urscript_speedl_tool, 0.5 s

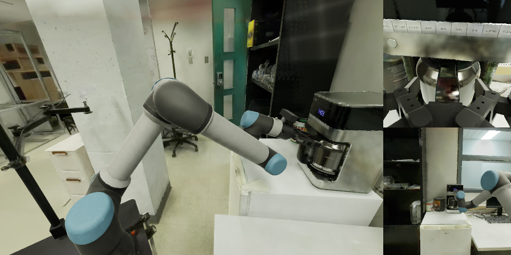R 481 341 578, 93 35 -12, -12 0 -99, 85. Camera 527, -3 39 92, 100 8 0

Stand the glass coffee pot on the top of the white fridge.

speedl(in_tool([0.000, 0.000, -0.003, 0.02, 0.02, 0.00]), a=5)
rq_move(120)
